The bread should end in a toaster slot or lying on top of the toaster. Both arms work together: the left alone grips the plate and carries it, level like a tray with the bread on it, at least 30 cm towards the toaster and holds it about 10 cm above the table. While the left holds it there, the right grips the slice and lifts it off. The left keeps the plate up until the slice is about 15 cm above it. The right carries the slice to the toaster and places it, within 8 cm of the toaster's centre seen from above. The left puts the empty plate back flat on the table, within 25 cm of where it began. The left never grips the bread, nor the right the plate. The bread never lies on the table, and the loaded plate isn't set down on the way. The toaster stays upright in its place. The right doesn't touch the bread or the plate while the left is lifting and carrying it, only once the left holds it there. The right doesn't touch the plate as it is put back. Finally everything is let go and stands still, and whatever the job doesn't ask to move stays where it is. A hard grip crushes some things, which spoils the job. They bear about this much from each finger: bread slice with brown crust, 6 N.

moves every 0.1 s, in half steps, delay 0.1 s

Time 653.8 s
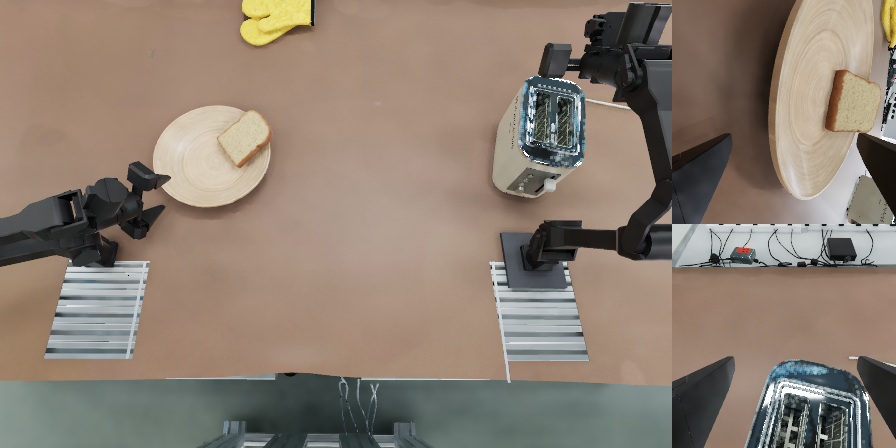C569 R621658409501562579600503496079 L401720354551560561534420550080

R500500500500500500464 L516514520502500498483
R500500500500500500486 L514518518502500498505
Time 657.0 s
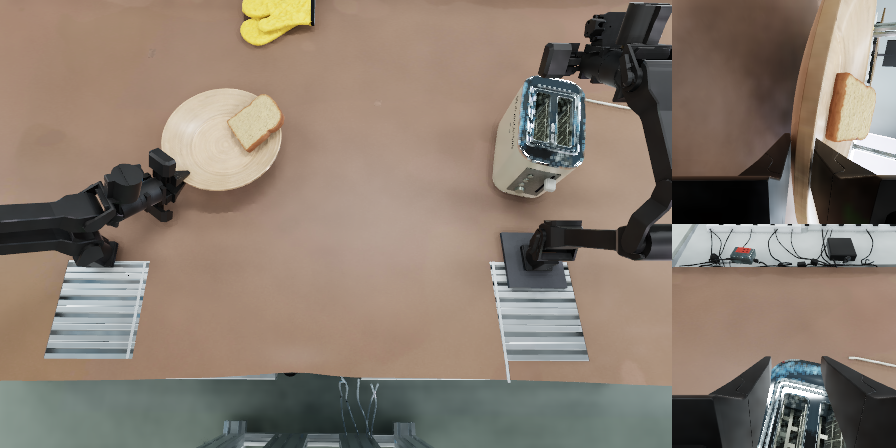C569 R621658409501562579600503496035 L413721367556548567527413541006

L506490506
L504494502
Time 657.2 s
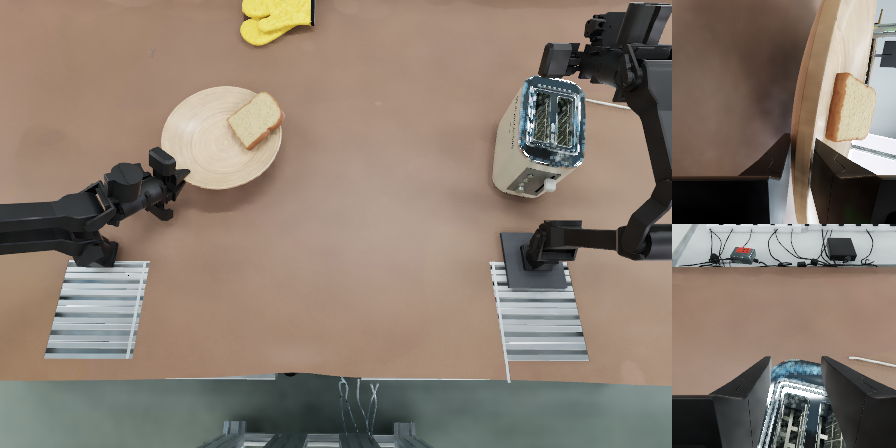C569 R621658409501562579600503496035 L413720368556547568526412540006

L504494502
L504496500
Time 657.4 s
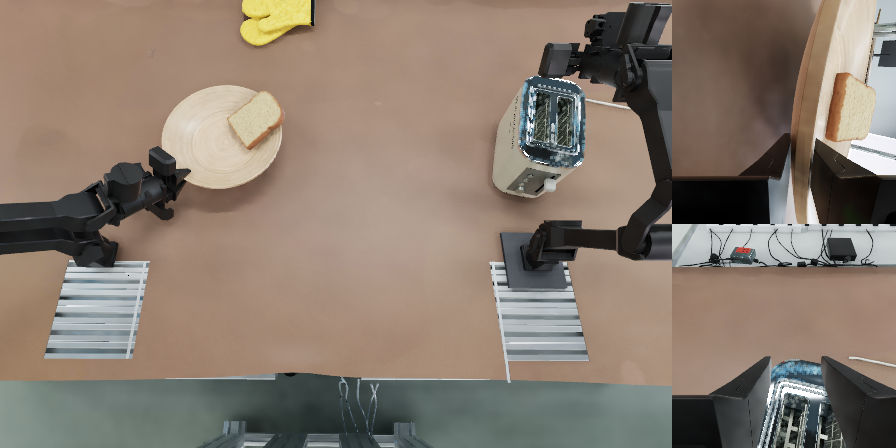C569 R621658409501562579600503496035 L413720368556547568526412540006

L502496502
L502494502
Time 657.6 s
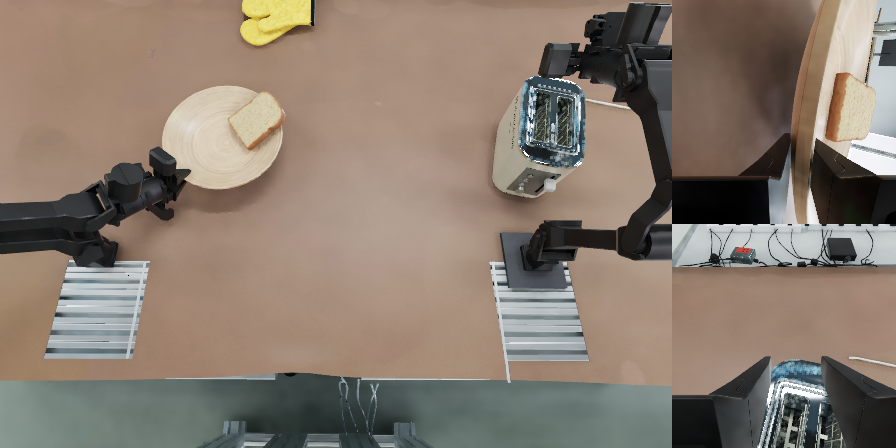C569 R621658409501562579600503496035 L413720368556547568526412539006

L502496502
hold
